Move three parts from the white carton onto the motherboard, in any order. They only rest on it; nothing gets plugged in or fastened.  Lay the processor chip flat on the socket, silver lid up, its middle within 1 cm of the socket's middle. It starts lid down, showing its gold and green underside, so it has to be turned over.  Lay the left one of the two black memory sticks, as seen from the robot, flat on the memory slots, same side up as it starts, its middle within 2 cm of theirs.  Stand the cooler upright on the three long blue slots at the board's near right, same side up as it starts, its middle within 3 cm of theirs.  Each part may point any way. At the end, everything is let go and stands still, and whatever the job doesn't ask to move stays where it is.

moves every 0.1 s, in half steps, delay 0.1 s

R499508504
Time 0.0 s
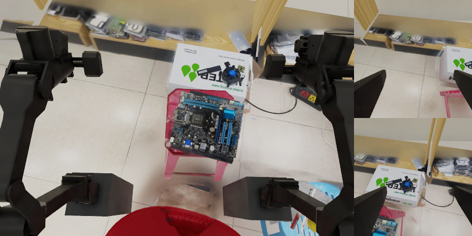C569 R579643351503564576600498497087 L429642352500563578600501500086

R497516511498500500500
R492534527494500500500
R490550535492498500500
R488570550490498500495
R486582559487498499495
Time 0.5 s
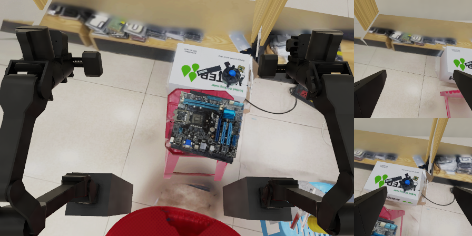C569 R578651357503568573600497499085 L429642352499563578600501500086

R481590565487498499494
R482592566487498499500
R482592566487498499495
R482592568485498500500
R482592568485498500500
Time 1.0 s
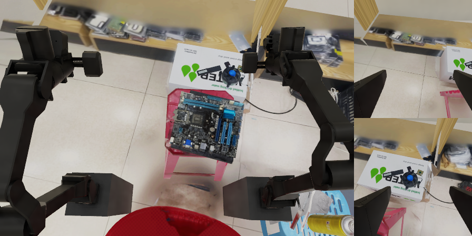C569 R573675373502576565600496502076 L429642352499563578600501500086

R482590568487498499500
R482592566487498499494
R483594564487498499494
R486596561487500499500
R487600557485500500500
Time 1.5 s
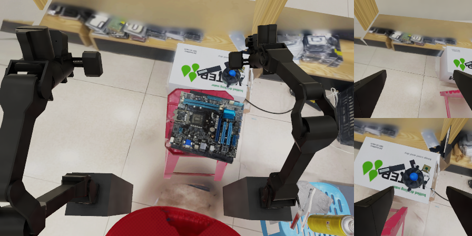C569 R569699389501584555600496504069 L429642352499563578600501500086

R490600552486498501494
R491604548488498501494
R494606543487498499500
R495608538487498499500
R495596530487498499495
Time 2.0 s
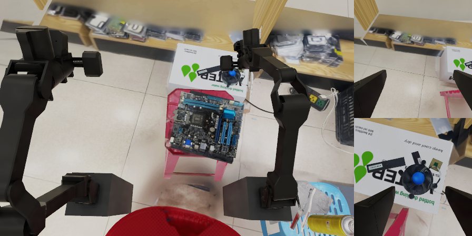C569 R566726400501590544600496505065 L429642352499563578600501500086

R500588523489498499495
R500568516492498500500
R499556513494498501500
R498534509
R501522506498500500500
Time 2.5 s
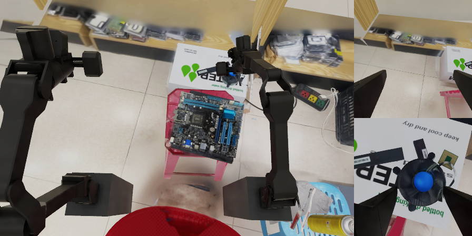C569 R566745404500593537600497507060 L429642352499563578600501500086

R500508502
hold
hold
hold
R504508507
R507514511
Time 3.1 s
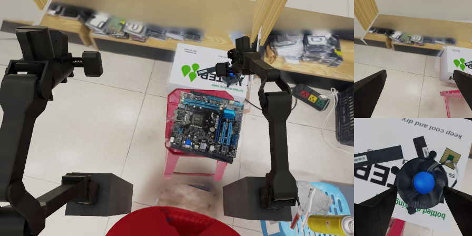C569 R566747404500593536600497507060 L429642352499563578600501500086

R507522511500502498500
R509524510
R506524509
R505522505
R502516501
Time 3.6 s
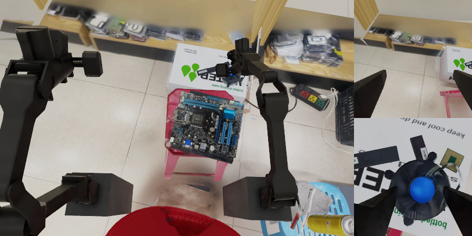C569 R567753406501593536600496507060 L429642352499563578600501500086

R502514501
R502506501500502500460
R502504500500502500460
R500502500500500500460
R501504498500500500468
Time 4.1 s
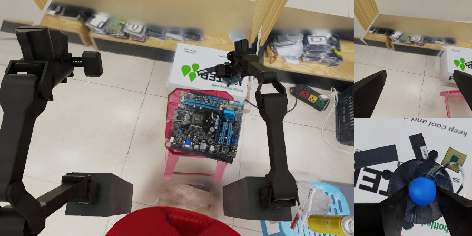C569 R567754407501593536600496506033 L429642352499563578600501500086

R504502499500500500468
R501502498498500500468
hold
hold
hold
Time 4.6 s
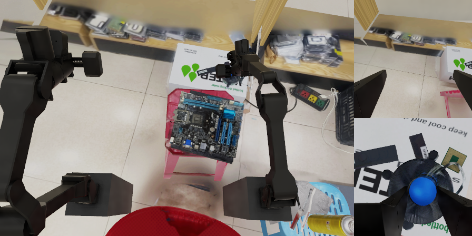C569 R567754407501593536600497506032 L429642352499563578600501500086

hold
R500492500
R500482500
R500454498
R498428499
R500400490502496501490
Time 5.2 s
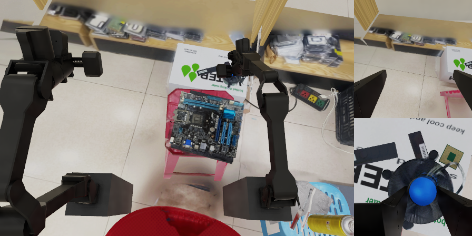C569 R568750405501594534600497506032 L429642352499563578600501500086

R499384482502492500490
R497380472502490500490
R495378470502490500490
R499378469502492501490
R498378468500490502490
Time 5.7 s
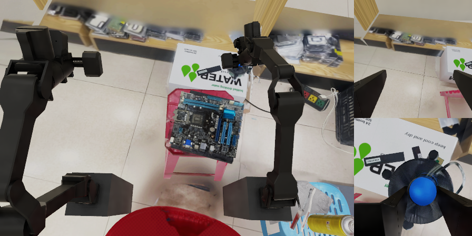C569 R568722400499594535599496512032 L429642352499563578600501500086

R496378466500490500490
R495376464502490500490
R490384453502490500490
R485390442502490500490
R479408423500490502490
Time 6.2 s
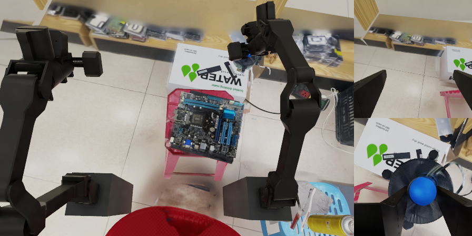C569 R567693391496594534598497520032 L429642352499563578600501500086

R476420411500490502490
R468442399500490500490
R463458392502490500490
R461478386502490500490
R460488388502490501490
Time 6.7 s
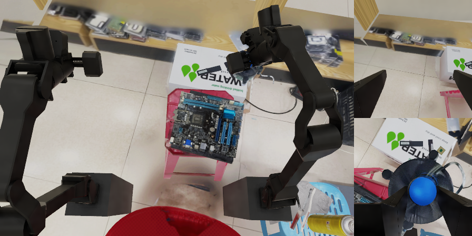C569 R559678367493594533596497529032 L429642352499563578600501500086

R460496388500492502490
R459498387500492500490
R459498387502490500490
R459498387502490500490
R461500392502490501490
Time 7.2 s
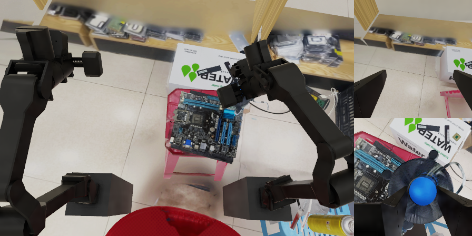C569 R549677338490594533593497537032 L429642352499563578600501500086

R464500396502492501490
R470520415500492502490
R477536434500494500490
R490552459500494500490
R492554475502494501490
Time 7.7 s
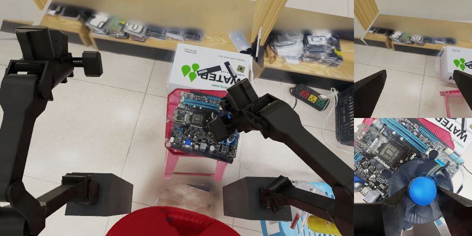C569 R542682316488594532590496543032 L429642352499563578600501500086

R496540491
R497526497
R498516500
R498514500
R498510500
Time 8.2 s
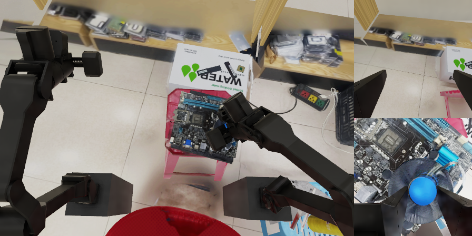C569 R542691313487594533590496544032 L429642352499563578600501500086

R499510502
R499504502
hold
R496498501
R496496501
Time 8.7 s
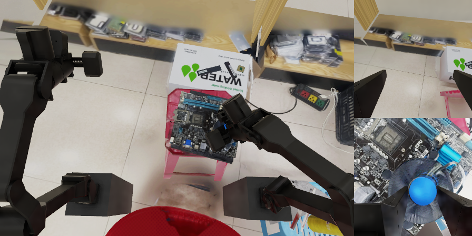C569 R542693313487593533590497544032 L429642352499563578600501500086

R498496500
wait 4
R500498502500498500525
R500500502500498500525
R500500500498500500523
hold
hold
hold
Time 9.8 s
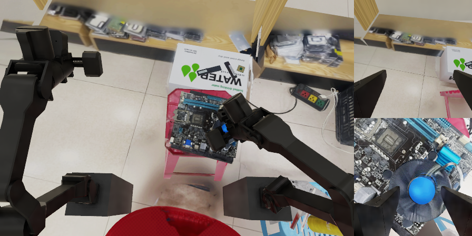C569 R542692314487593533589497545054 L429642352499563578600501500086

hold
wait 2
R500490500
R500482498
R500460506502500500505
R501446512500500498505
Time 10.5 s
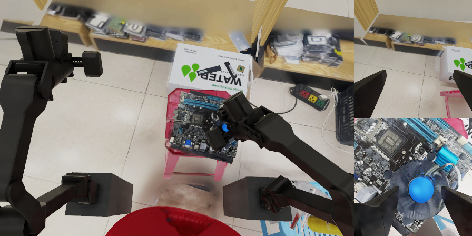C569 R542690314487594533589497545056 L429642352499563578600501500086

R500454533502504500506
R501470551504506501500
R502488580506510500507
R501492601509514502505
R502496615511516501508
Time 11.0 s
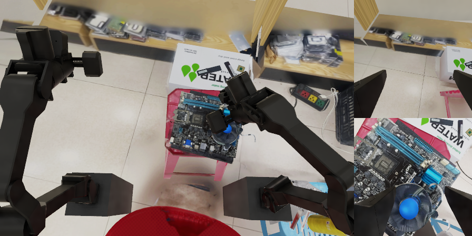C569 R542682327489592536592496540065 L429642352499563578600501500086

R501494619511516501505
R502496623511516501509
R502496623511516501505
R502504621511518501508
R502508621511518501505
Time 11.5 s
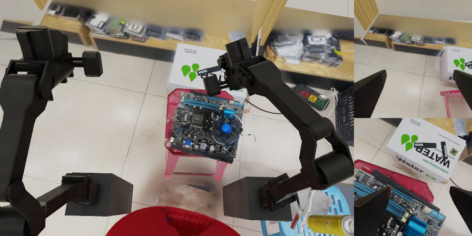C569 R542682357493589545596494526078 L429642352499563578600501500086

R503528617509518502508
R502540615509516502505
R503560602511516501500
R503572594511516501500
R502586582511518501500
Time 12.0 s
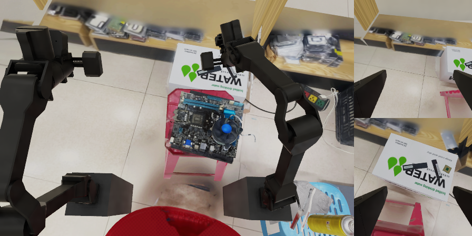C569 R542693385499585553599494511086 L429642352499563578600501500086

R502594574511518501500
R502602564511518501500
R501604562511516501500
R502606559509516502500
R504606559509516502500
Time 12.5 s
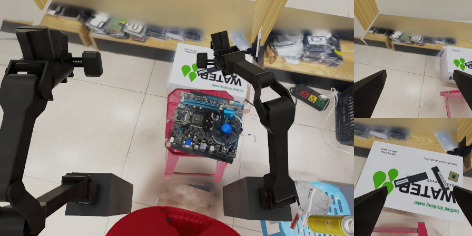C569 R543719402507580560600494496086 L429642352499563578600501500086

R502604557511518501500
R502604557511518501500
R501594547511516501500
R501586539509514502500
R501570529507510502500
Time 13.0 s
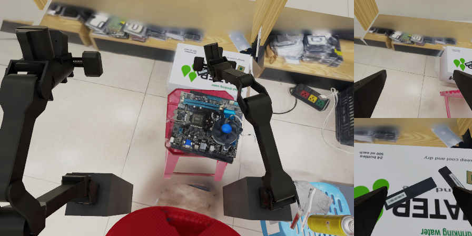C569 R544745415515575565598496482086 L429642352499563578600501500086

R503558522504508501500
R503538514504506501500
R500522508
R499508502
R499500502
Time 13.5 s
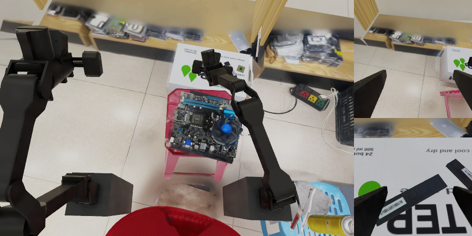C569 R544756418518573566597497477086 L429642352499563578600501500086

hold
hold
R501508504
R502518508
R502524510
R504530507
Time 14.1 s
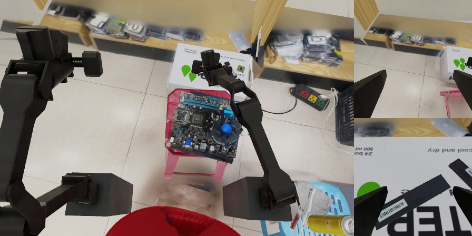C569 R544758419518572567597497477086 L429642352499563578600501500086

R503526503
R500520502
R500516502
R500512502
R499506502
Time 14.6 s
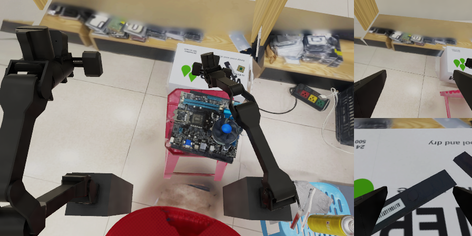C569 R545764420518572567597497476086 L429642352499563578600501500086

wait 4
R498504499
hold
hold
R499502496
R499504496
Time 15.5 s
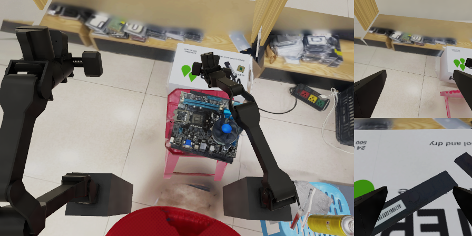C569 R544764420518572567597498476086 L429642352499563578600501500086

R501504496500500500460
R498498500502500500460
R502502500500500498460
R500500500500500500460
R502500500500502500471
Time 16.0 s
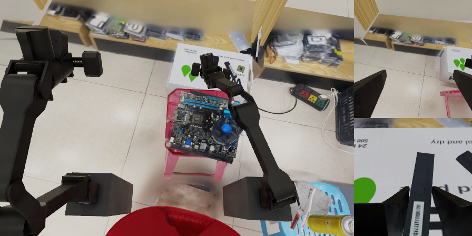C569 R544764420518572567597498477027 L429642352499563578600501500086

R500500500500500500476
R500500500500500500478
R502502500500500500478
R500498500500500500478
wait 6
R500490500
R500482498
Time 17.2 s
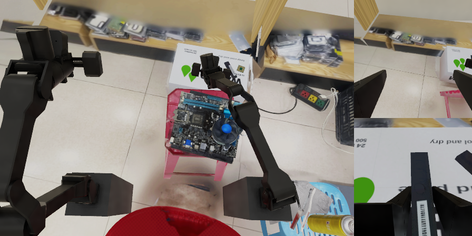C569 R544764420518572567597497476023 L429642352499563578600501500086

R499456494
R497432495
R492406484502488500490
R487392474502476500490
R485386465502470500490
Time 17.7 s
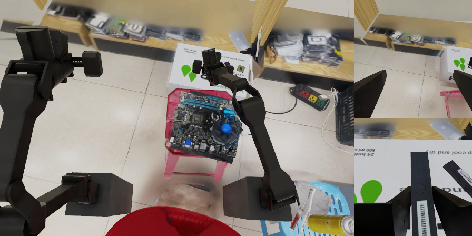C569 R544751416516573567598496481023 L429642352499563578600501500086

R485384465500468500490
R484384463500468498490
R484386461500468498490
R486384460500468500490
R483384459500468500490
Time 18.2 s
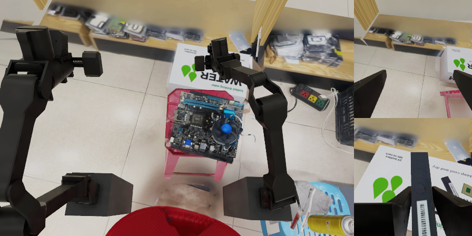C569 R540723407497574567600496508023 L429642352499563578600501500086

R484388452500468498490
R481390449500468498490
R478400436500468498490
R475410426500468500490
R473430410500468500490
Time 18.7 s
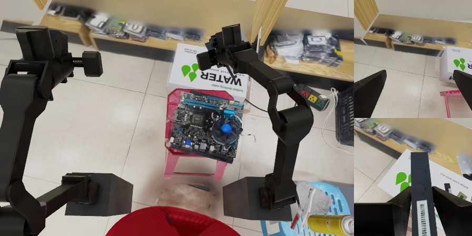C569 R536697393479576562594497535023 L429642352499563578600501500086

R469446401500468500490
R466466391500468498490
R464480389500468498490
R466496389500468498490
R466502389500468498490
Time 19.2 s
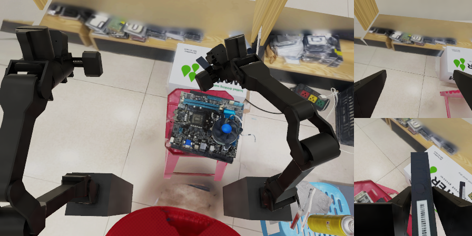C569 R528688367464577553580497560023 L429642352499563578600501500086

R471514402500470500490
R474524414500472500490
R483540440500478500490
R490548461502480500490
R496540483502486500490
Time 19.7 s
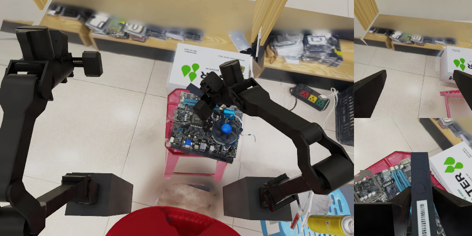C569 R522694346453578542564498577023 L429642352499563578600501500086

R496532491502490500490
R496518499502494501490
R498514500
R499510502
R499510502
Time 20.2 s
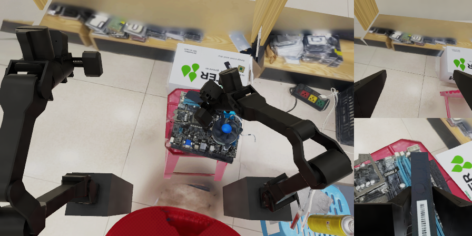C569 R522702343450578539559498581023 L429642352499563578600501500086

hold
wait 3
R499496502
hold
R500498500500500500524
R500498500500500500524
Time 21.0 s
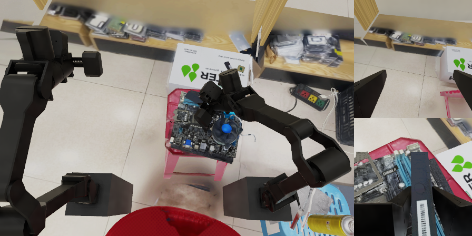C569 R522703343450577539559497581023 L429642352499563578600501500086

R500498502500500500522
hold
hold
hold
hold
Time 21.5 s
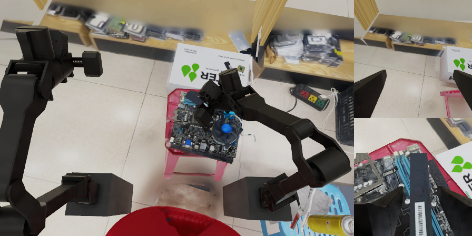C569 R522702344450577539559497581044 L429642352499563578600501500086

hold
R500490500
R500480500
R501458504
R504442509
R519448528500508500500
R534460543500516500500
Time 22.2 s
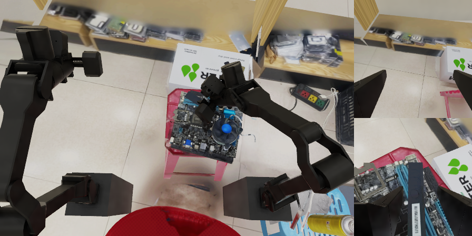C569 R523694345450577539560497580044 L429642352499563578600501500086

R550468568500526502505
R560472584500532502505
R570478592500534502500
R573482593500534500500
R573496595500536500500
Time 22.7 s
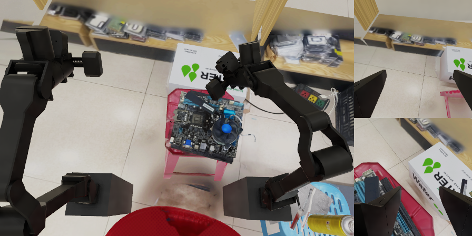C569 R537687364461577551577498564049 L429642352499563578600501500086

R573508595500536500500
R570530592500536502500
R569544588500536502500
R565566579500536500500
R559578572500536500500
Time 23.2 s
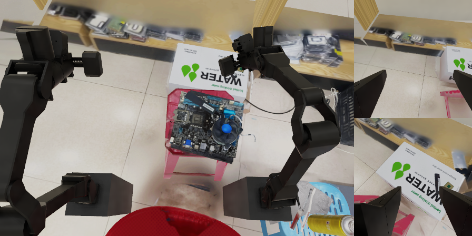C569 R555694387478577560593498537049 L429642352499563578600501500086

R553586565500534502500
R550592560500536502500
R547596556500536502500
R548596558500536500500
R547596556500534500500
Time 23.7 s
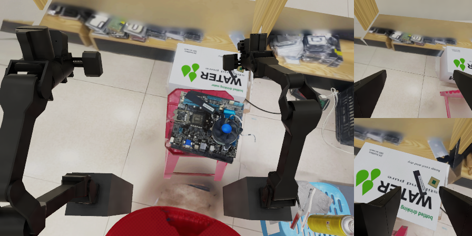C569 R568717402498577564600498507049 L429642352499563578600501500086

R547594556502534501500
R547596556502536501500
R545596555500536502500
R534588547500532500500
R524586537500528500500
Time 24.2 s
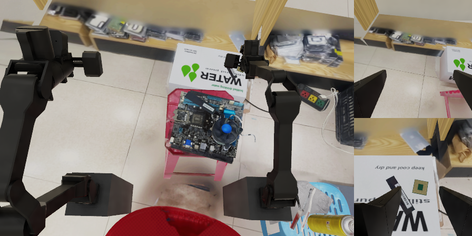C569 R580741415517576562597497476049 L429642352499563578600501500086

R513570526500522500500
R507556519500518502500
R503538512500512500500
R498524509500508500500
R499512502
